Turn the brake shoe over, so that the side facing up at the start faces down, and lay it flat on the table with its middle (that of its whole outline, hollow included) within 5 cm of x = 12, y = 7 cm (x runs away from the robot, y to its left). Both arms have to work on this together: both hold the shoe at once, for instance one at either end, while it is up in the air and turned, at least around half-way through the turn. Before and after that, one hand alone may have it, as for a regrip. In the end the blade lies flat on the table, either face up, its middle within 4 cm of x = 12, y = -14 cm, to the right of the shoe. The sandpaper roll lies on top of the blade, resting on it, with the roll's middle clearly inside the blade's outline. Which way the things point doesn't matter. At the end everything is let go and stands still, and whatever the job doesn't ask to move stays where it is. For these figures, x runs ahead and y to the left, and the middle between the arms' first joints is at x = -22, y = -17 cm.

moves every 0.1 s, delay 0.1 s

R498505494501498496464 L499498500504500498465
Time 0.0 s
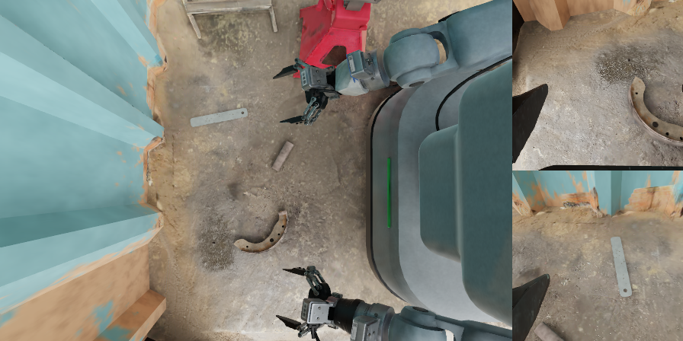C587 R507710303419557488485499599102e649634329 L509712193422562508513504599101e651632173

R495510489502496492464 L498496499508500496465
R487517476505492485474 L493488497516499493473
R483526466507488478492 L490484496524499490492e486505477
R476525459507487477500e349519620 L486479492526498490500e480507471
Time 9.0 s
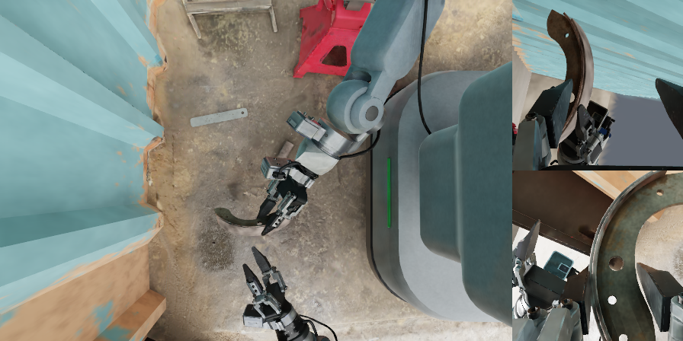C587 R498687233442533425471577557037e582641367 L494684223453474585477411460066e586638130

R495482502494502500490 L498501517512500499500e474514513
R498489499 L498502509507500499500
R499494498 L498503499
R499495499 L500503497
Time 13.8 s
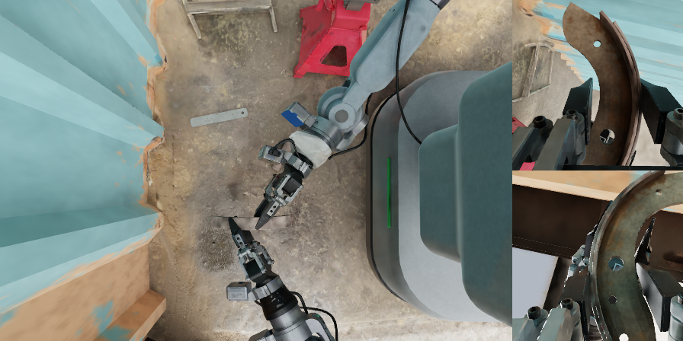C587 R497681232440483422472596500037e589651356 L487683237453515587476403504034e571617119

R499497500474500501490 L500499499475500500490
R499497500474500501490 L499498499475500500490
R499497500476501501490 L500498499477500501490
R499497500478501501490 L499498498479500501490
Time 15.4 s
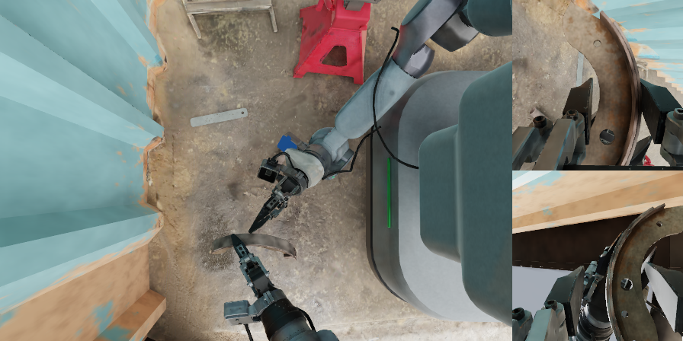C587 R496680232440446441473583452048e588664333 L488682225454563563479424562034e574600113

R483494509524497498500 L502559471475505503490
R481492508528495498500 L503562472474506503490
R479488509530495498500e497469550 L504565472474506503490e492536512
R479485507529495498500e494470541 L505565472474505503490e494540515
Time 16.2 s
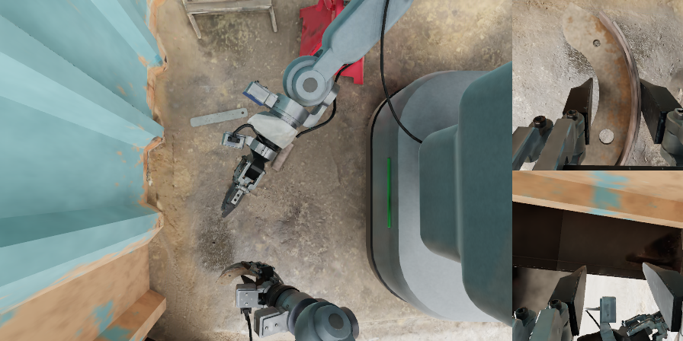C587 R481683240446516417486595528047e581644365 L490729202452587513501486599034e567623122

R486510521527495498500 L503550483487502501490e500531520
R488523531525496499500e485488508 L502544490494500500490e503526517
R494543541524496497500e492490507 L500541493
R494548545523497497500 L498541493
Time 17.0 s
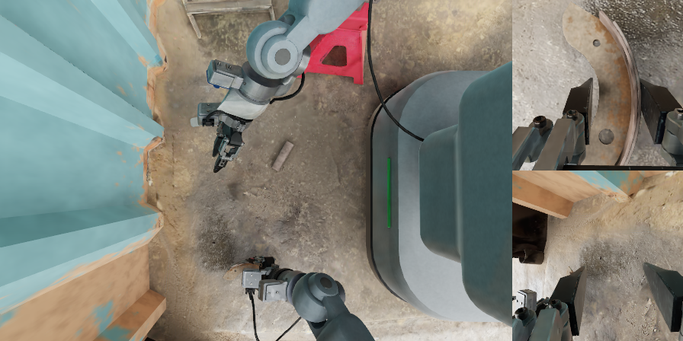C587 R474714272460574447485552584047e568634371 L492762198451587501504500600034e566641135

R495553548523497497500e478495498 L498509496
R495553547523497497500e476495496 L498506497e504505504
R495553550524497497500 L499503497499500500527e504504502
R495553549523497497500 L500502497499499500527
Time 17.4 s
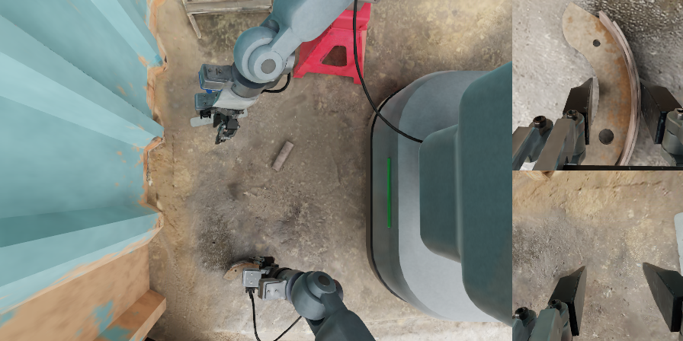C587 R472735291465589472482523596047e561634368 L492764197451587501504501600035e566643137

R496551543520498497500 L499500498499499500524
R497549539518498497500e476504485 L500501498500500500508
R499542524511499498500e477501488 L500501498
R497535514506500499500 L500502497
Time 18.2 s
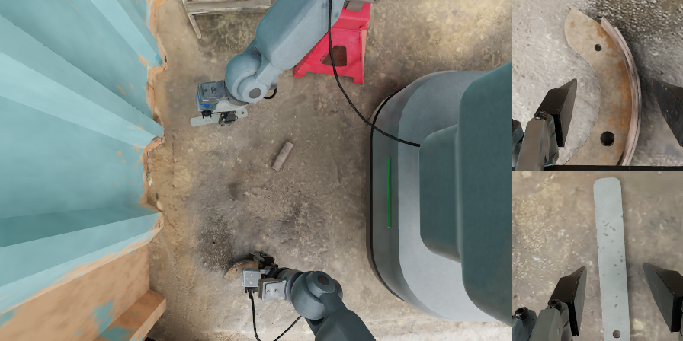C587 R471760306469595494480500598047e551639360 L491764197451587501503501600060e566643137

R498499502
R498499503
R499499503
R499499503
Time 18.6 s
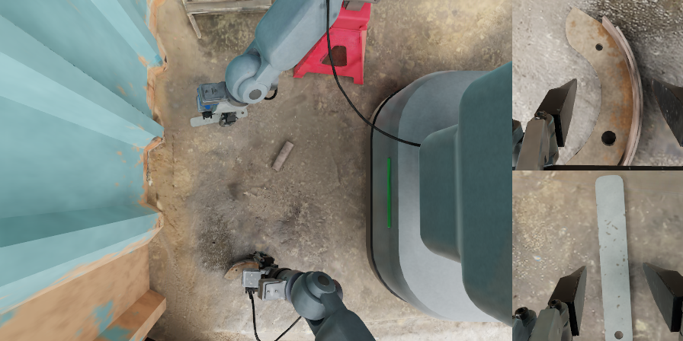C587 R471761305469595494480500598047e549638360 L491764197451587501503501600060e566643137

R499499503
hold
hold
hold
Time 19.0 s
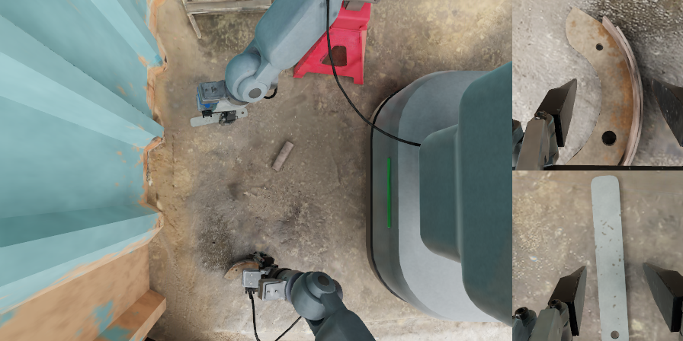C587 R471761306469595494480499598047e549638360 L491764197451587501504501600060e567642136

hold
L501494500
L503489500
L506476501
L509466502500501500500
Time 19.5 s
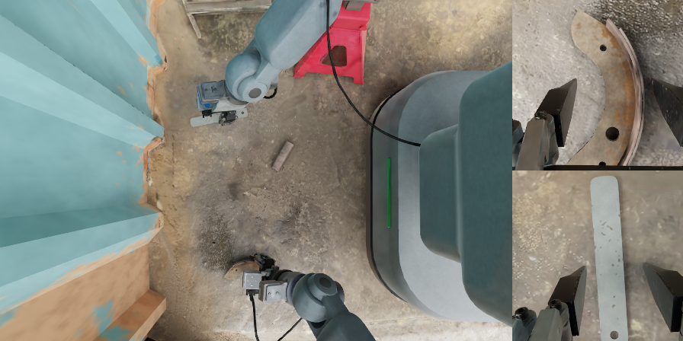C587 R471760306469595494480499598047e549638360 L492761196451587500503502600060e567640134

L516456497501509502500
L524452493502515502500
L534452481501521502500
L537449483502526503500e525428463
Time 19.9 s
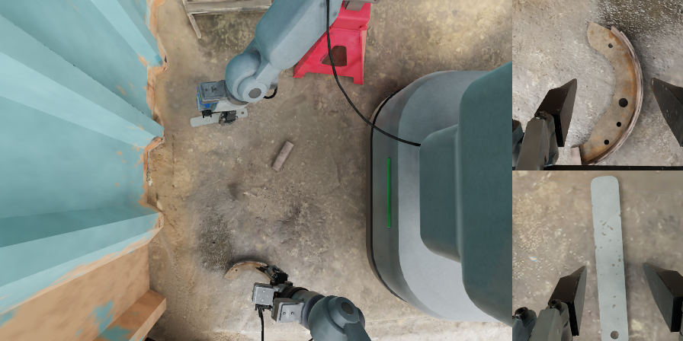C587 R471760306469595494480499598047e549638360 L500742191449585511523501597060e573621121

L539452478502526503500e525424470
L537453481502524503500
L526466485501517502500
L518479491501511501500
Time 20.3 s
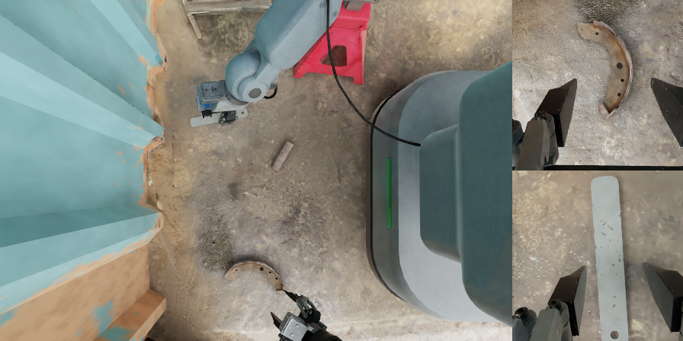C587 R471760306469595494480499598047e549638360 L512726182451583527551502586060e580597112

L509490500501505500500
L504498499
L501499503
hold
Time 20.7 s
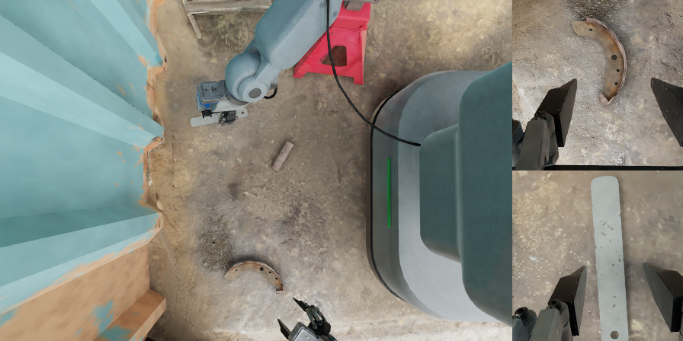C587 R471760306469595494480499598047e549638360 L515722181453583531557501582060e581589111

L500500502
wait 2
R500503499
R499506498500499500500
R499508498
R499508498e491496497
R498508498e489495498
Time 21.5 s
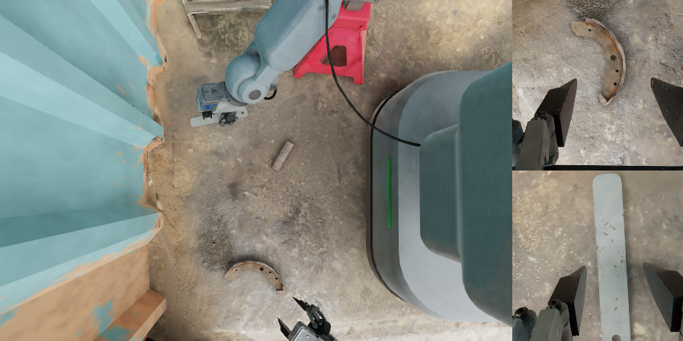C587 R471762306469595494479499598047e548638359 L515722181453583531557501582060e581589111

R498507499500498500500
R499507499
R500508501
R500507499
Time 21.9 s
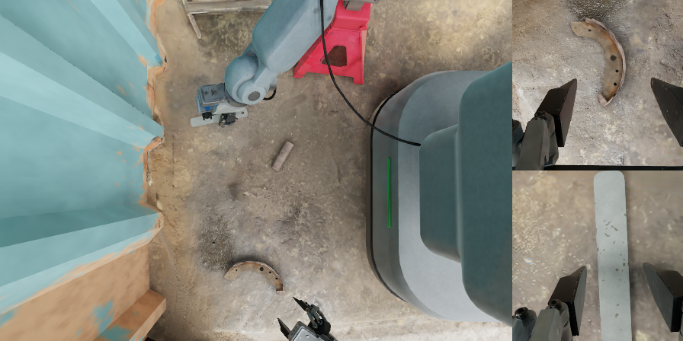C587 R470765306469595494478499598047e545637358 L515722181453583531557501582060e581589111

R501507499
R501506499e492497498
R502506499e491496498
R499505500
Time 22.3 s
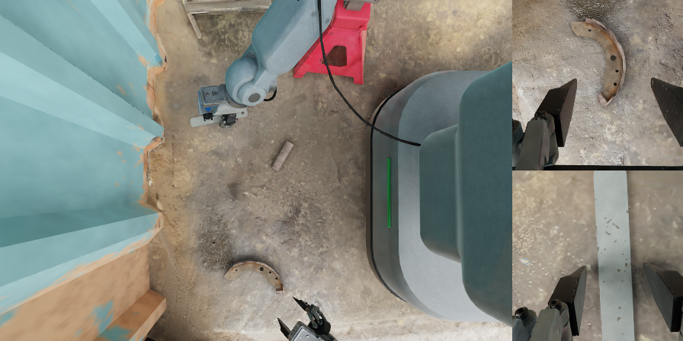C587 R471767305469595494478500598047e544637357 L515722181453583531557501582060e581589111

R500505499
R500505499
R500500500
R500500500
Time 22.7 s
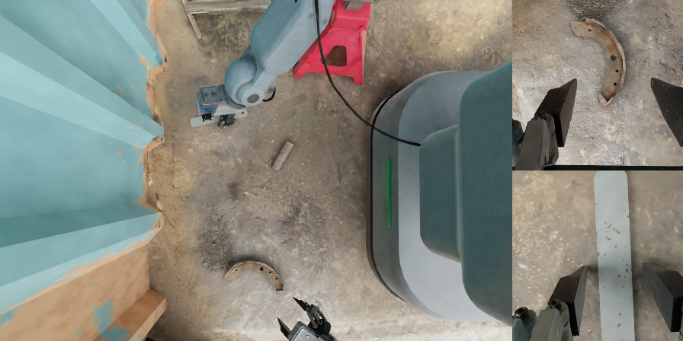C587 R469767305468595493478500598047e543637357 L515722181453583531557501582060e581589111

hold
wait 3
R500502500
R500503500
R501502500500500501460
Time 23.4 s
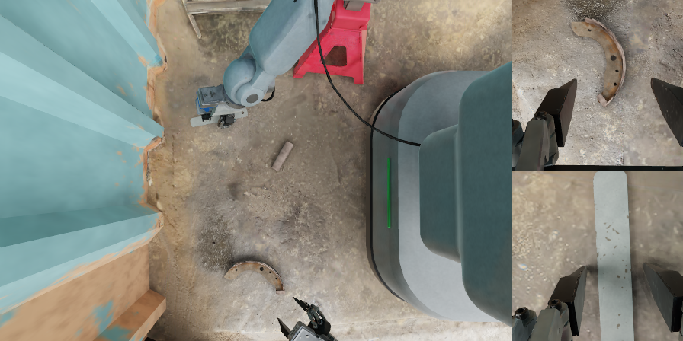C587 R469767305469595493478500598047e543637357 L515722181453583531557501582060e581589111

R502502500500500500460
R503503501500500500465
R503502501500500499474
R503502501500500499474e497497500
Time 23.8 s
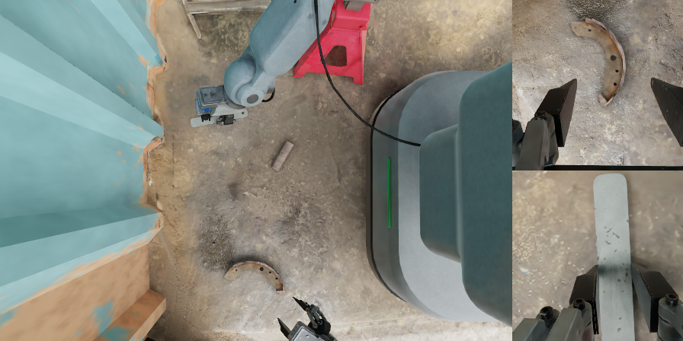C587 R469767305468594493478500598026e542637356 L515722181453583531557501582060e581589111

R503502501500500499474
R503502501
R503502501
R503502501
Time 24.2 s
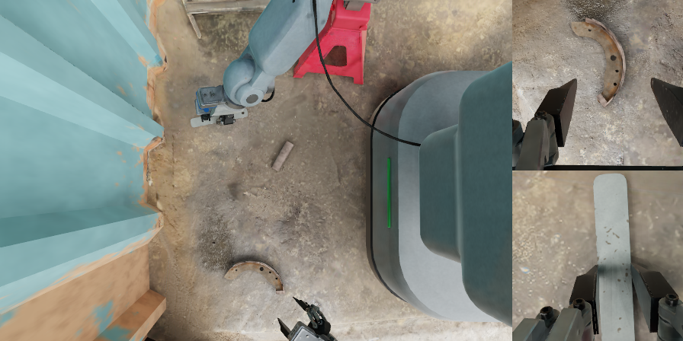C587 R469767305468595493478500598027e542636357 L515722181453583531557501582060e581589111

R503502501
R503502501
R502497501
R502492501
R502481499
R498470494
R501470478499497502490
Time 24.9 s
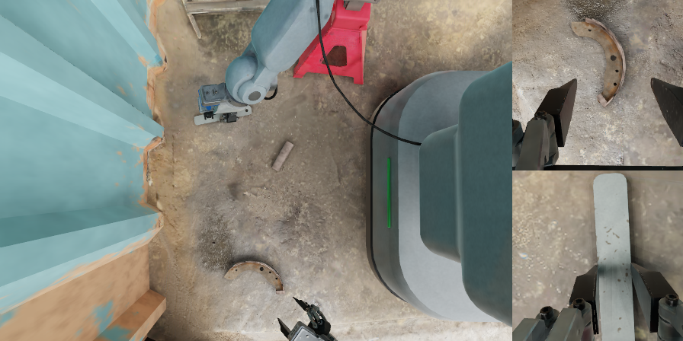C587 R472764306470595494478499598027e543635359 L515722181453583531557501582060e581589111

R507476464499495502490
R520486446499492501490
R525493437499491501490e490509484
R529496431498490500490e489512479
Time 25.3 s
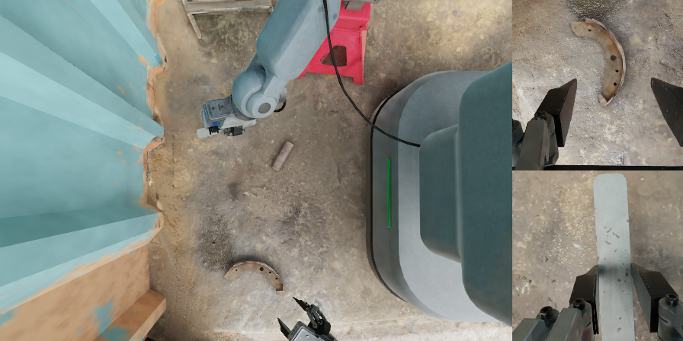C587 R477758293469595492472498596027e542634358 L515722181453583531557501582060e581589111

R526495434499491501490
R524494436499491501490
R528496434499491500490
R526497438499491501490
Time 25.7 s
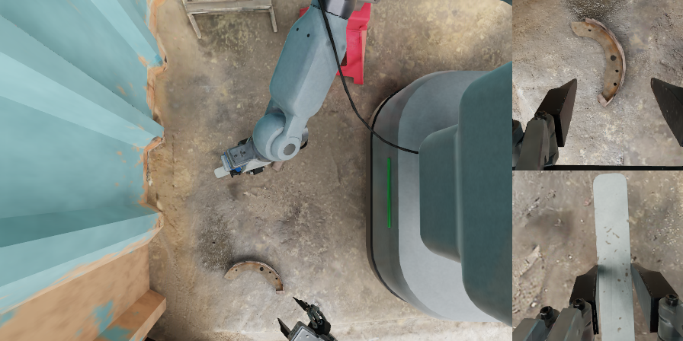C587 R490757265471595488459499591027e539641347 L515722181453583531557501582060e581589111

R525498440499491501490
R518505458499494501490
R509512472500496501490
R501517491e493502485
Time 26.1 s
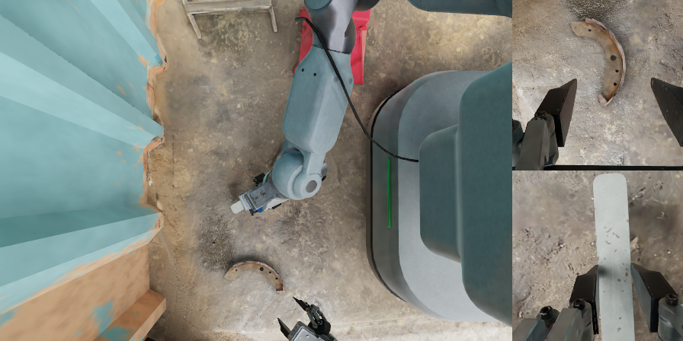C587 R498759247472595484450500587027e537647337 L515722181453583531557501582060e581589111

R498516495e492500489
R493512501
R493509501
R494505498
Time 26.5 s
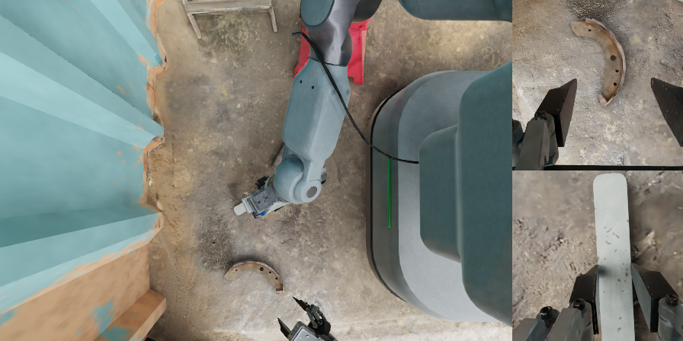C587 R499765246473595485450499586027e535648333 L515722181453583531557501582060e581589111

R497503497
R496500497499500501514
R496498498499500501514
R496497498499500501512e494496499
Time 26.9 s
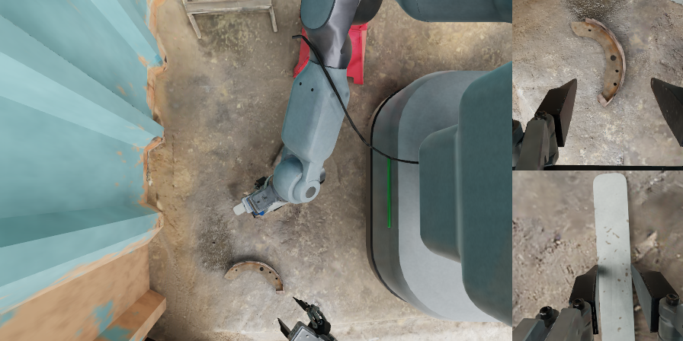C587 R499767246472595484450500586036e535648332 L515722181453583531557501582060e581589111

R496497498e494496499
R496497499
R498498498
R499498498
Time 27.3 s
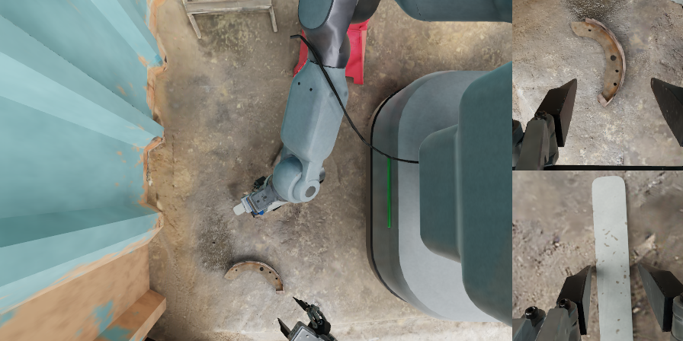C587 R498767246472595484449499586039e534648332 L515722181453583531557501582060e581589111

R499498499
hold
hold
hold
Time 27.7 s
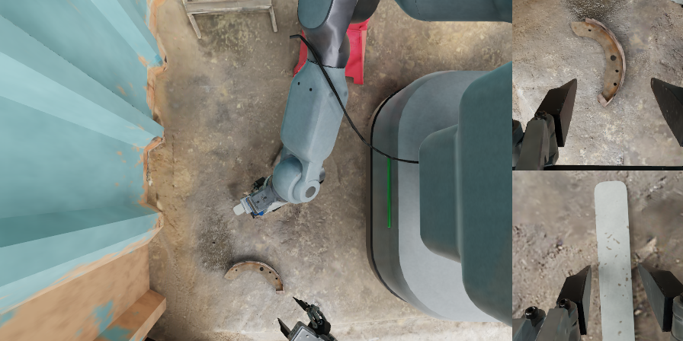C587 R498766245472594484450500586039e534647333 L515722181453583531557501582060e581589111

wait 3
R500496501
R501492501
R503482502
R505473503
R510475513500493500500
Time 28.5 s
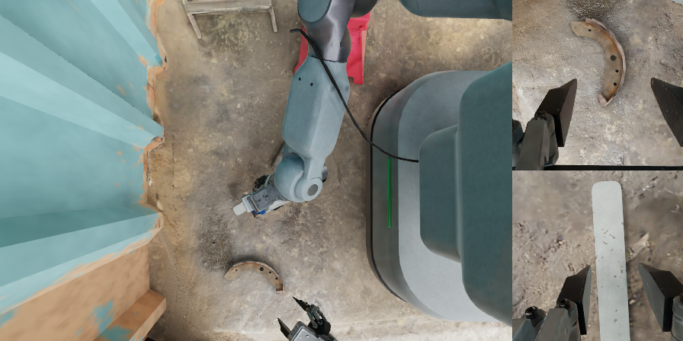C587 R499762247472595484450499587039e534645336 L515722181453583531557501582060e581589111

R516481522500487500500
R525494541500480500515
R532501548500475499515e498462543
R534505555501475499511e499461539
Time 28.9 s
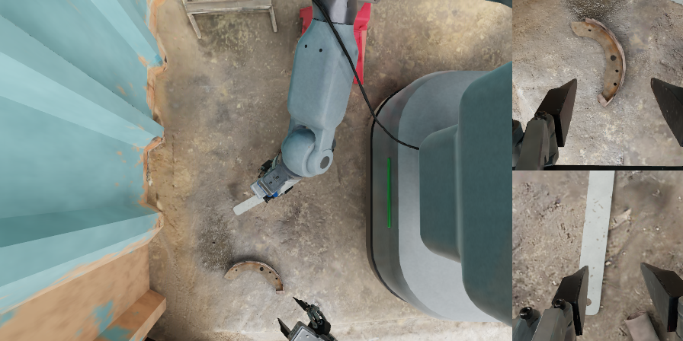C587 R507757261476594477429500571051e534635350 L515722181453583531557501582060e581589111

R530504550501476500500
R522503536501483499500
R515502523501490499500
R505499507499495500500
